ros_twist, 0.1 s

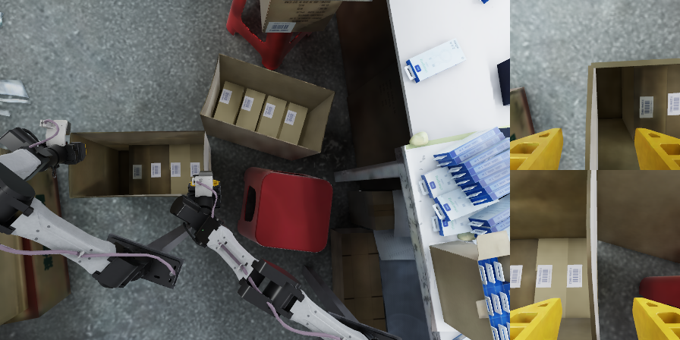R 246 251 -210, 61 28 -74, 36 -93 -6, 47. L 206 696 -182, 29 16 -94, 34 -94 -5, 48. Camera 271 122 848, 7 -1 -100, 34 -94 4

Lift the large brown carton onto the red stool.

right_twist: {linear: {x: 0.004, y: 0.000, z: -0.022}, angular: {x: 0.00, y: 0.00, z: 0.00}}
right_gripper: {position: 0.048}
left_twist: {linear: {x: 0.000, y: 0.003, z: -0.019}, angular: {x: 0.00, y: 0.00, z: 0.00}}
left_gripper: {position: 0.048}
